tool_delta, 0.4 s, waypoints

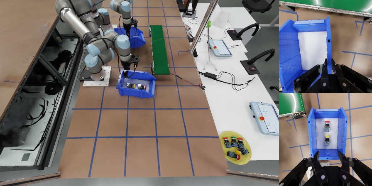R -95 790 624, 0 100 0, -14 0 -99, 70. L -113 834 1115, 0 100 0, 15 0 -99, 17. Camera 1016, 0 87 49, 100 0 0

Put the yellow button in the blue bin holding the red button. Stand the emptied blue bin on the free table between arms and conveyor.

R500500500500500500501 L491582540500500500483
